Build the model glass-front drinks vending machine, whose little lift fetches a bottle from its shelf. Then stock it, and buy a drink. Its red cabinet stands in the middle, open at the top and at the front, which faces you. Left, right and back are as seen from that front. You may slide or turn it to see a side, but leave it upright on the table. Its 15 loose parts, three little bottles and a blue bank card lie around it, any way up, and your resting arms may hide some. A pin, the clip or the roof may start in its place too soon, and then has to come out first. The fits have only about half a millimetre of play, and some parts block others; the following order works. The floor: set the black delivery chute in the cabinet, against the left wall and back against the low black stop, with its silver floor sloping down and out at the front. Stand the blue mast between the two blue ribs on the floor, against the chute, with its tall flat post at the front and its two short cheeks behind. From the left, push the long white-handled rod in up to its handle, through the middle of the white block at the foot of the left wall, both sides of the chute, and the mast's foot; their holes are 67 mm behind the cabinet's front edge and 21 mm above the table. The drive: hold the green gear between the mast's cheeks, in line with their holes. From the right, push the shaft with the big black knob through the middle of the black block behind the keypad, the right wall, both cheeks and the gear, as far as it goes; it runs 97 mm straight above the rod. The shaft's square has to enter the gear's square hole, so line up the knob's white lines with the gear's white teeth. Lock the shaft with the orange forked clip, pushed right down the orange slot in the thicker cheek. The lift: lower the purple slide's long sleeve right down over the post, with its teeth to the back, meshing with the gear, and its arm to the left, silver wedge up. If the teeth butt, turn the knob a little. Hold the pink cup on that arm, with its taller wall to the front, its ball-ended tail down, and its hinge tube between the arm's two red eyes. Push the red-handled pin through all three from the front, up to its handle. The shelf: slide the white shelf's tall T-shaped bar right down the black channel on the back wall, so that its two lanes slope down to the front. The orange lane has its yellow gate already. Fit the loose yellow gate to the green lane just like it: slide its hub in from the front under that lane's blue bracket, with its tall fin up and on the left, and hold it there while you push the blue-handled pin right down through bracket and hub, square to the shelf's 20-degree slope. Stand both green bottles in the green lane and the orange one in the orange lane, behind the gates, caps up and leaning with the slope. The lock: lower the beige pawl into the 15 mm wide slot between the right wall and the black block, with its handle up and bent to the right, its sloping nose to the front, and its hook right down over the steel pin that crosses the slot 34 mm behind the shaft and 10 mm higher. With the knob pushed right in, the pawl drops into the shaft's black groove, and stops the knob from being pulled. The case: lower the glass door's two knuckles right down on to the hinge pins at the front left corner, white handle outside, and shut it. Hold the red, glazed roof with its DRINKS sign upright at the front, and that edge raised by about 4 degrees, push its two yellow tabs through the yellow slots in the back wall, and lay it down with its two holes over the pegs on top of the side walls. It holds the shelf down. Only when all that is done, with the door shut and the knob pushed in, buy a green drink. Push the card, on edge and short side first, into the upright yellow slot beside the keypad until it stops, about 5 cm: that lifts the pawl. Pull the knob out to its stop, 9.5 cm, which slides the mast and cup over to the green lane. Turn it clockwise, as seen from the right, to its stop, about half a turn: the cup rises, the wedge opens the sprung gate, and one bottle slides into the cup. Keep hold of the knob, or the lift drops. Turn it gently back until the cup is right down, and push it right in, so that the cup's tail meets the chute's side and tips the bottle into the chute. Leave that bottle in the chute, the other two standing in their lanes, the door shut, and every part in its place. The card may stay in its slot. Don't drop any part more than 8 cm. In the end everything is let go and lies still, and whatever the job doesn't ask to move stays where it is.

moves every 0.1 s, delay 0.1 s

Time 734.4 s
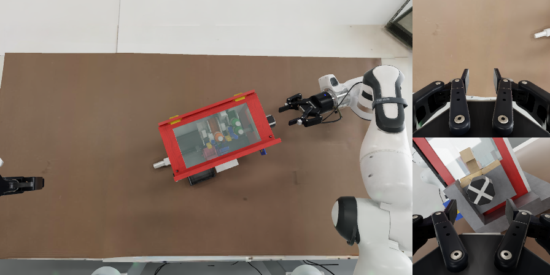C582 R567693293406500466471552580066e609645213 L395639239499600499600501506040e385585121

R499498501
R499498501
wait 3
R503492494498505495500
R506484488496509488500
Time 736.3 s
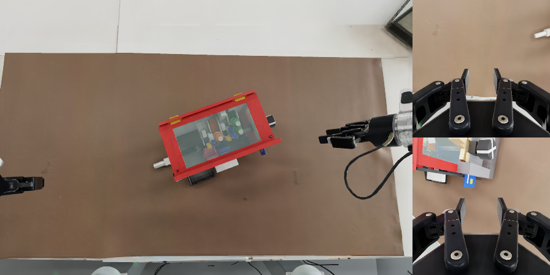C582 R583656268449586504579545541045e608583148 L395639239499600499600501506040e385585121

R518465453492522467495
R520472456491520468500
R522479464491517472500
R522481471491514475500
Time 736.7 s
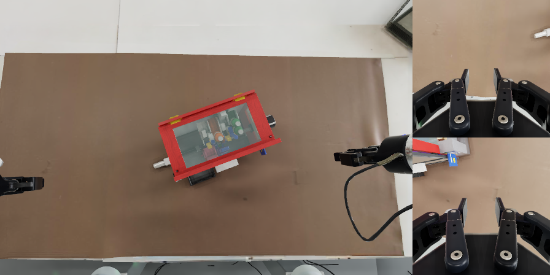C582 R586641253486599504598513514040e613582133 L395639239499600499600501506040e385585121

R518490481494508483500
R515497490496504490500
R513504496498501495500
R512508498498500497500
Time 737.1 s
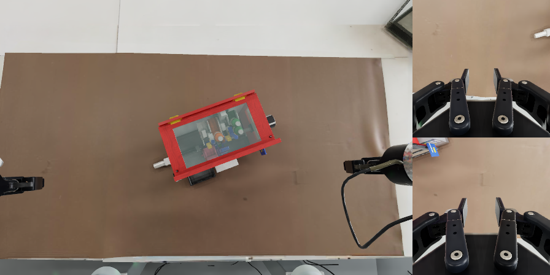C582 R588636249498600501600502506040e612582132 L395639239499600499600501506040e385585121

R511508497498499497500
R509507497498498498500
R509507497498498498500
R509507497498498498500
R508507497498498498500
R508506497498498498500
R508506497498498498500
R508506497498498498500
R508506496498498498500
R508506496498498498500
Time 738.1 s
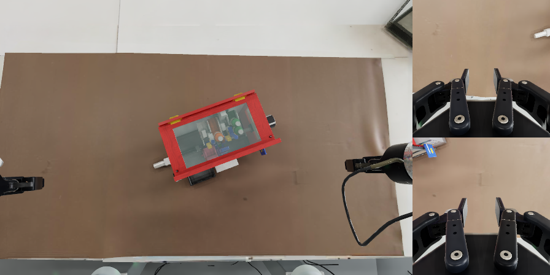C582 R589637249499600500600501504040e611582133 L395639239499600499600501506040e385585121

R507506497499498498500
R507505498
R506505498
R506505498
R506505498
R506505498
R505505497
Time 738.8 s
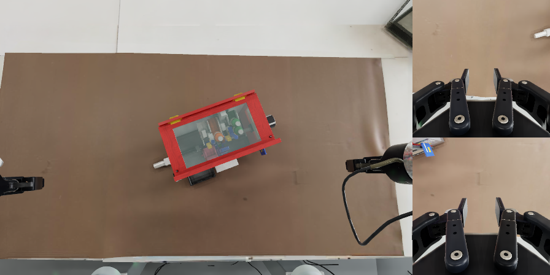C582 R590637249500600500600500504040e611582133 L395639239499600499600501506040e385585121

R504504497
R502504497
R502503497
R501503497
R497512504500495508500
R492521512501492515500
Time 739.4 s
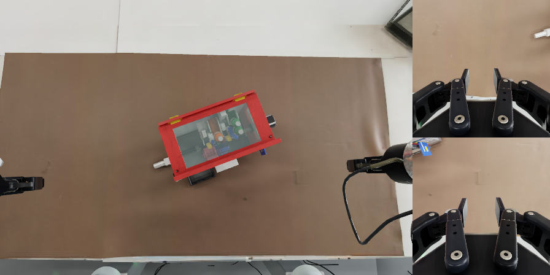C582 R591637249501600500600499505040e611582133 L395639239499600499600501506040e385585121

R484534522501489526508
R479543530502488533508
R474550537503486540513
R470554542504485543505
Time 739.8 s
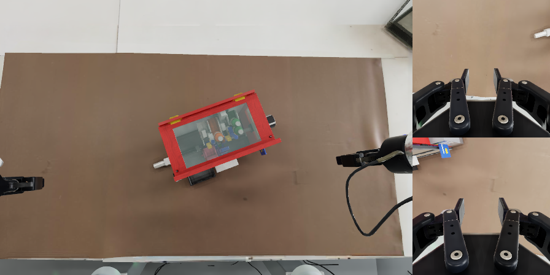C582 R587646254477597498596523516048e611582138 L395639239499600499600501506040e385585121

R468556546504484545509
R468557549505484545500
R469557551504484544509
R471556554504483542500
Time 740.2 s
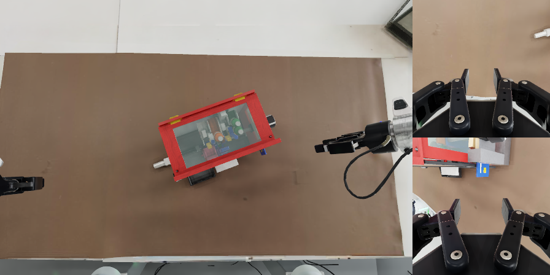C582 R578662264433574493569565532057e605586155 L395639239499600499600501506040e385585121

R474556558505483542508
R475558559505482542505
R476555555505482540500
R477548550504483539500
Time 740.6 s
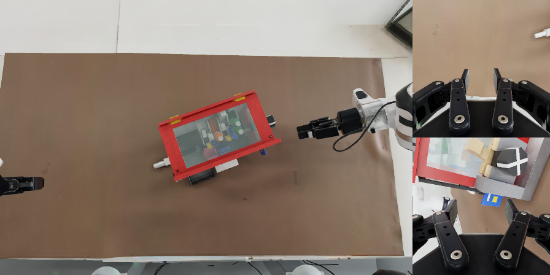C582 R570679277409537482527587542066e597604187 L395639239499600499600501506040e385585121

R480536543505485533500
R482526538505486529500
R487511527505490518500
R491500517505493510500
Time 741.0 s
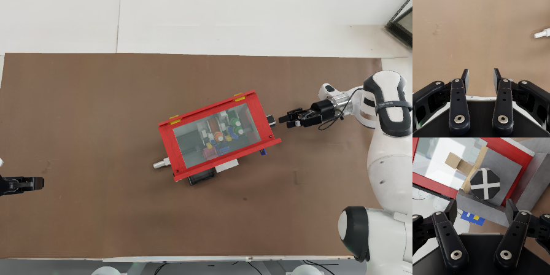C582 R565694288404504471490589544066e604633209 L395639239499600499600501506040e385585121

R493492511504496503500
R493486508503498501500
R493485507
R493488505
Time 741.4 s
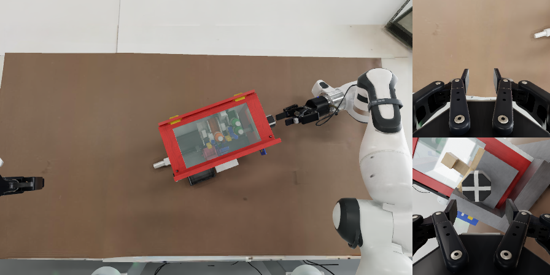C582 R565695290406500467484587547066e608643212 L395639239499600499600501506040e385585121

R494490504
R494491504
R494491504
R494491504
R494491504
R494491504
R494492504
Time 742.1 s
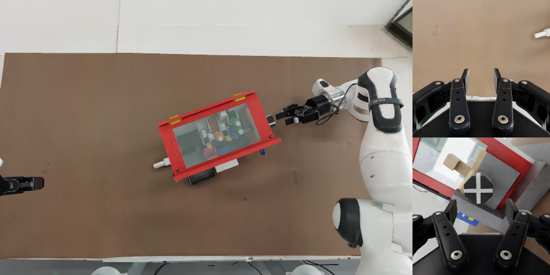C582 R565694291406500466483586547066e608643212 L395639239499600499600501506040e385585121

R495494503
R496497501
R497499500
hold
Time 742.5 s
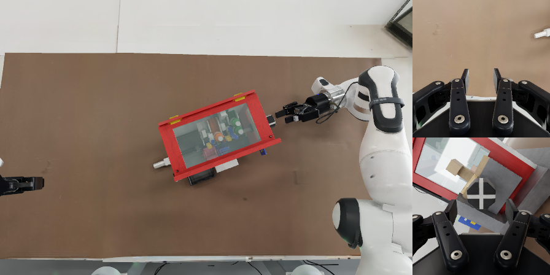C582 R564693291406500466483587547066e608643212 L395639239499600499600501506040e385585121

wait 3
R497500499
R494500498
R493500498
R492500497
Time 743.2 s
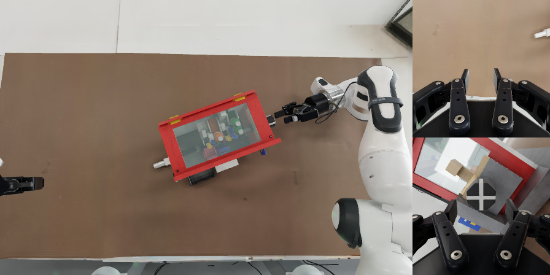C582 R562693291406500466482587547066e607643212 L395639239499600499600501506040e385585121

R491499497
R492500497
R491500496
R491500496
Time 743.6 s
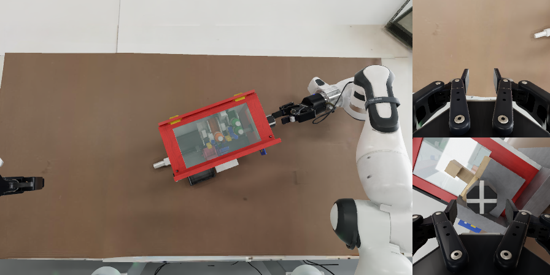C582 R560692290406499465482587546066e606642212 L395639239499600499600501506040e385585121

R492501497
R491502497
R491503497501503499500
R492503497501503499500
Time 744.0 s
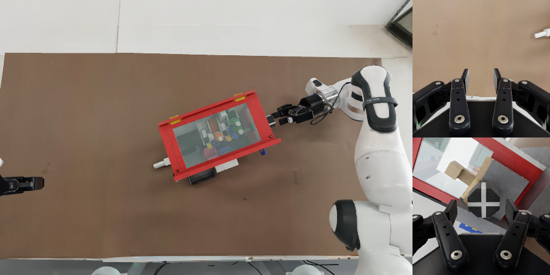C582 R558692290407499464481587545066e604641212 L395639239499600499600501506040e385585121

R492503497502502499500
R491503497502502499500
R492504497502502499500
R492504496502503499500
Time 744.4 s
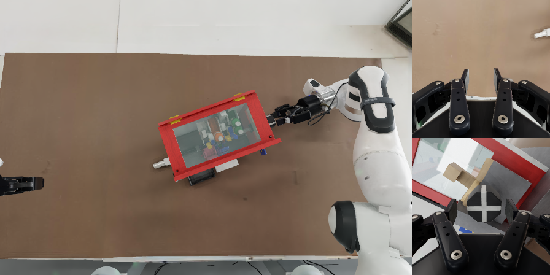C582 R556691289407499464482587545066e603640212 L395639239499600499600501506040e385585121

R491504496502503499500
R492504496502503499500
R494504496503502499500
R497504497503502499500
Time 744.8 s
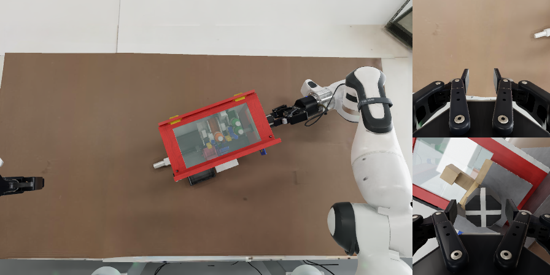C582 R553691288406499465482588544066e602638211 L395639239499600499600501506040e385585121

R499504498503502499500
R500505498503502499500
R501505498503502499500
R501505498503502499500
R500505498503502499500
R500505498503502499500
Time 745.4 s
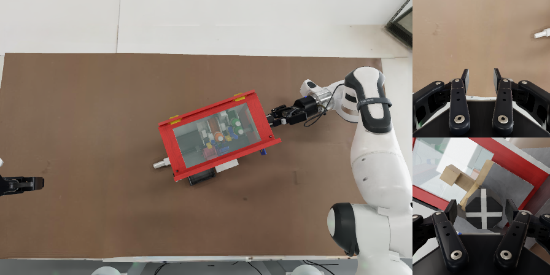C582 R553691288406499465482588545066e601638211 L395639239499600499600501506040e385585121

R500504498
R500503497
R500504497
R500504497
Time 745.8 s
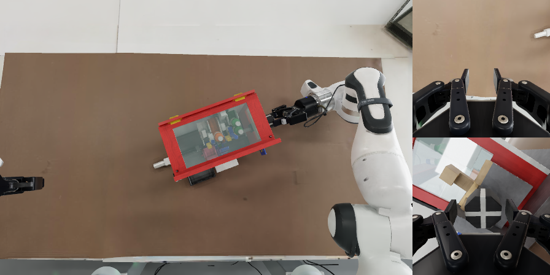C582 R553691288406499466482587546066e601637211 L395639239499600499600501506040e385585121

R499504498
R499504498
R499504498
R500504498
R500504498
R500503497
R500503497
R500503497
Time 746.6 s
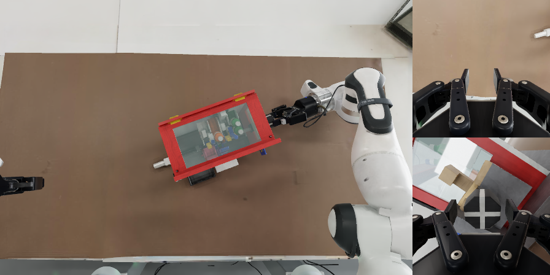C582 R553692289406499466483587546066e601637211 L395639239499600499600501506040e385585121

R500503497
R500504497
R500504497
R500503497
R501502497
R501502497
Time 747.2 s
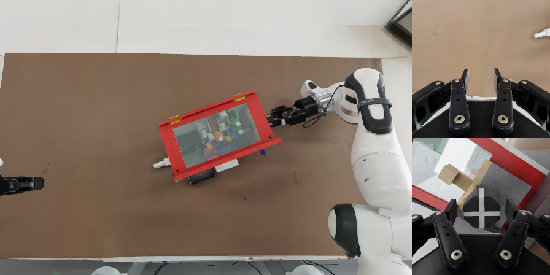C582 R552692288406499467483587547066e601636211 L395639239499600499600501506040e385585121

R501502498500500499460
R501502498500500499460
R501502498500500499460
R500502498501500499460
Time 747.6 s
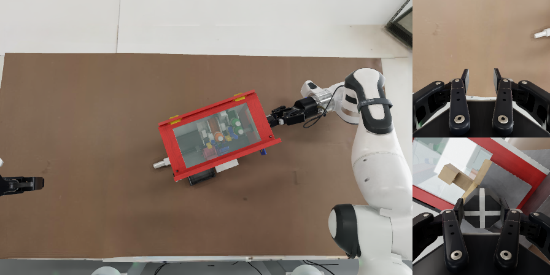C582 R553692288406499467483587547047e601636211 L395639239499600499600501506040e385585121

R500502498501499499460
R500502498501499499460
R500502498501499499460
R500502498
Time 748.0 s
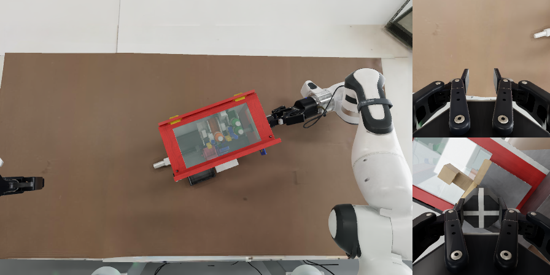C582 R553692288406499467483587547045e601636211 L395639239499600499600501506040e385585121

R500502498
R500502498
R500502498
R501502498
R501502498
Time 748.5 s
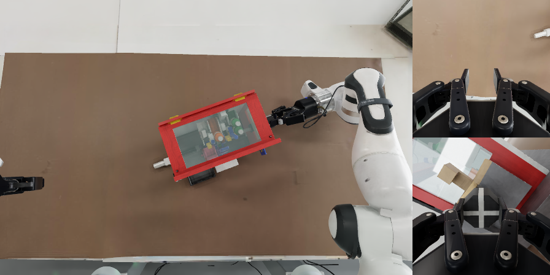C582 R553692288406500467483586547045e601636210 L395639239499600499600501506040e385585121

R501502498
R501501498
R501501498
R501501498
R501501498
R501501498
R503501500
R505500502499499500490
R506500503498498500490
R509500504
R512500505
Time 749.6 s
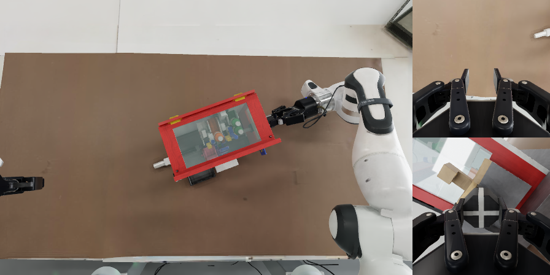C582 R553692288406501466484586548045e601636210 L395639239499600499600501506040e385585121

R514500506
R517500507
R519500508
R519500508
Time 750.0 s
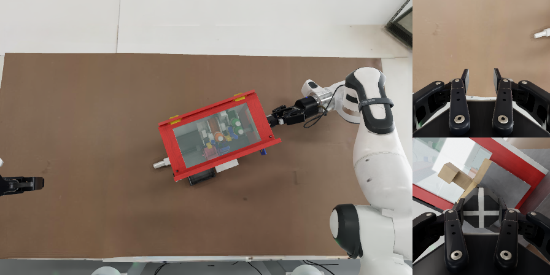C582 R553692288406501466484586548045e602636211 L395639239499600499600501506040e385585121

R519500508
R519500508
R518500507
R517500507
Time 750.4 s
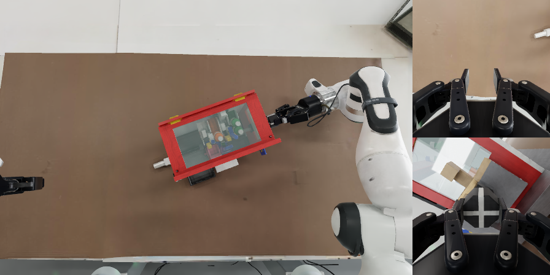C582 R556692289406501466484586548045e604638211 L395639239499600499600501506040e385585121

R518500507
R517500507
R518500508
R518500508
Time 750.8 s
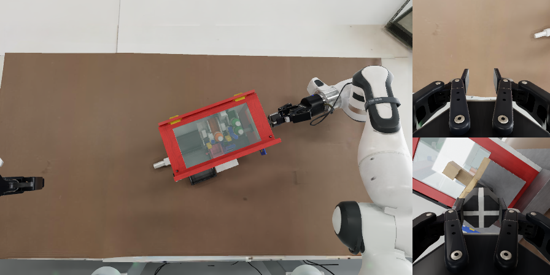C582 R559692290406501466484586548045e605639211 L395639239499600499600501506040e385585121

R518500508
R518500507
R517500507
R516500507
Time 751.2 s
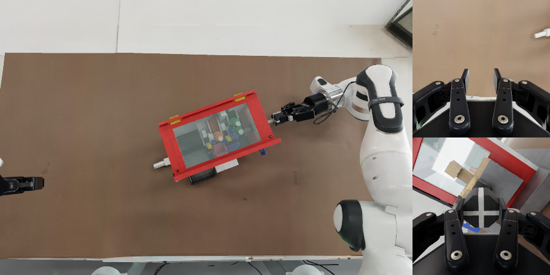C582 R562692291406502466484586548045e607641212 L395639239499600499600501506040e385585121

R516500507498498501490
R516500507498498501490
R515500506498498501490
R515500506497499501490
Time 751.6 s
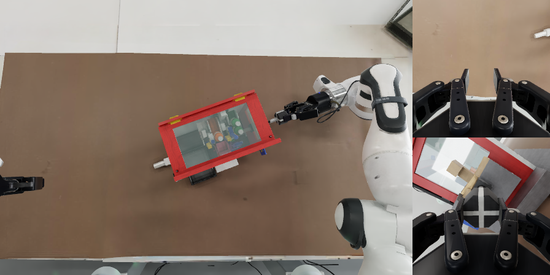C582 R565692292406502466484586548045e609643212 L395639239499600499600501506040e385585121

R514500506497499501490
R513500506497499501490
R514500506498498502490
R515500507498498502490
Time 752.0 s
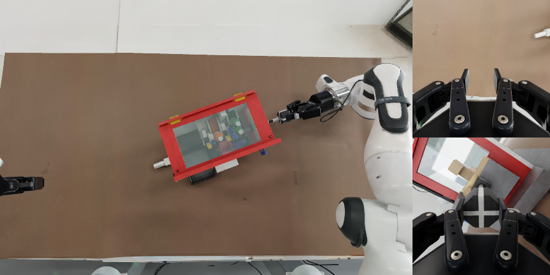C582 R567692293406502466484586548045e611645212 L395639239499600499600501506040e385585121

R515500507498498502490
R515500506497499502490
R514500506497499502490
R512500505497499502490
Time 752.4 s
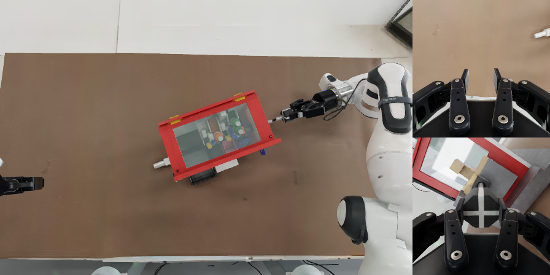C582 R571692294406502466484586548045e614648213 L395639239499600499600501506040e385585121

R511500506497498502490
R511500506498498502490
R511500506498498502490
R512501505498499502490
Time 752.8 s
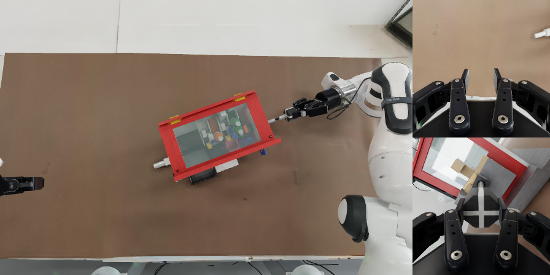C582 R573692295406502466485586548045e616650213 L395639239499600499600501506040e385585121

R512501505497499502490
R511501505497499502490
R511501505497499502490
R511501505498499503490
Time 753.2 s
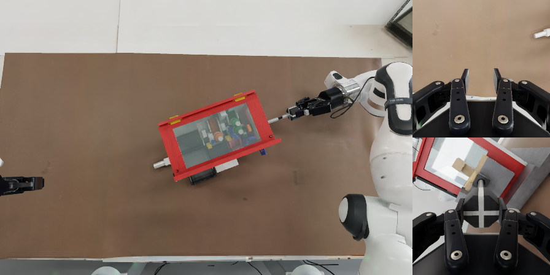C582 R576692296406503466485587548045e618654213 L395639239499600499600501506040e385585121

R511501505498499503490
R514500506498499502490
R517500506498500502490
R500500500500500500490
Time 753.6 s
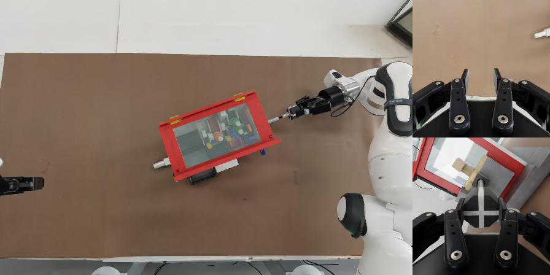C582 R575692297407502464484587547045e619657213 L395639239499600499600501506040e385585121

R500500500
hold
hold
hold
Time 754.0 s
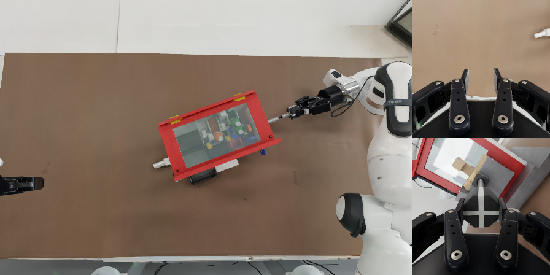C582 R575692297407503464484586548045e619659213 L395639239499600499600501506040e385585121

Re500501500
Re501502500
Re502504500
Re502505500
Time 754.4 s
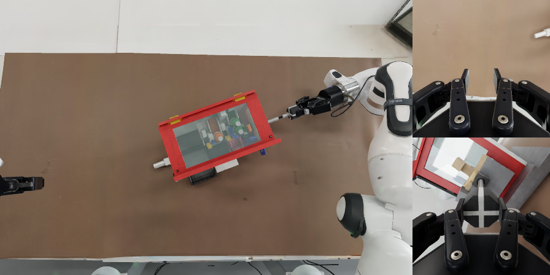C582 R575692297407503464484586548045e619658213 L395639239499600499600501506040e385585121

Re502506500
Re502506500
R503500502496500499490e505513500
R506500503492500497490e509522499
R506500503485500494490
R506500503479500492490
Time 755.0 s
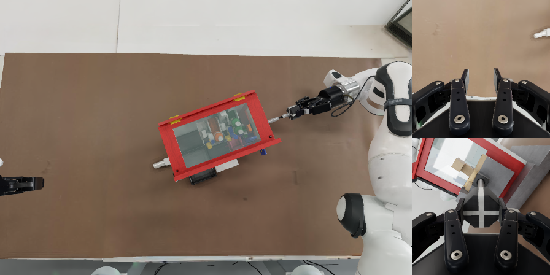C582 R575692297407503464486588544045e619658213 L395639239499600499600501506040e385585121

R506501503472500490490
R506501503467500488490
R506501503464501487490
R506501504463501486490
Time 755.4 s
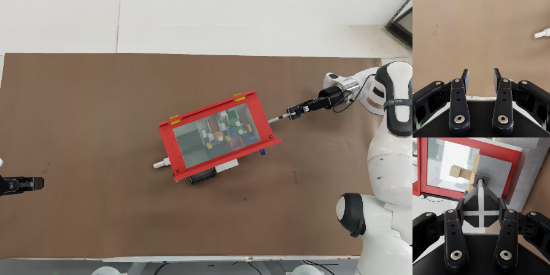C582 R575692297407503464498599513045e619659213 L395639239499600499600501506040e385585121

R506501503462501486490e511527498
R506500503462501486490
R506500503462501486490
R506500503462501485490
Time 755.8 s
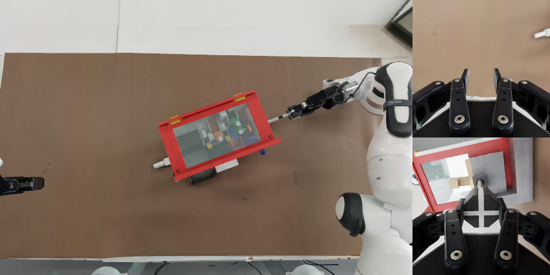C582 R575692297407503464511597479045e620661213 L395639239499600499600501506040e385585121

R507499502462501485490
R507499502462501486490
R507499501462501486490e510526497
R507499502462501486490
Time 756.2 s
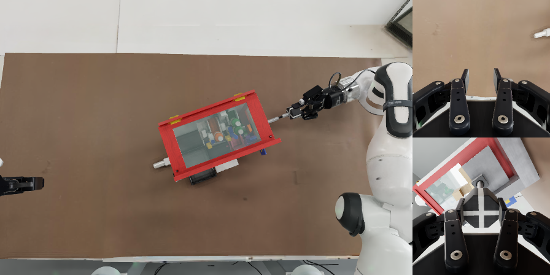C582 R575692297407503464525579443045e620662213 L395639239499600499600501506040e385585121

R507499501462501486490e510526497
R507499502462501486490
R507498501462501487490e510525497
R507498502462501487490
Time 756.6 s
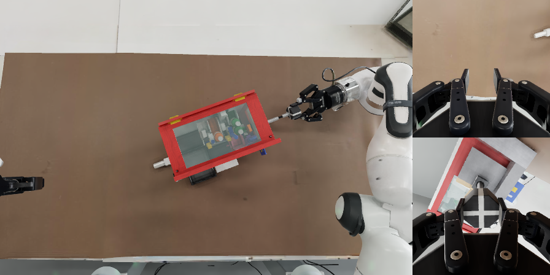C582 R575693297407504463534546418045e620662213 L395639239499600499600501506040e385585121

R507498502462501487490e510522497
R507498502462501487490
R507498502462502487490
R506498503462502487490
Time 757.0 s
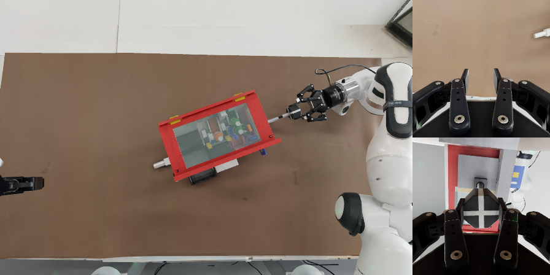C582 R575693297407504463538505408045e621663213 L395639239499600499600501506040e385585121

R506498503462502487490e507512498
R506498503463502487490
R506498504466502488490
R506498504468502489490
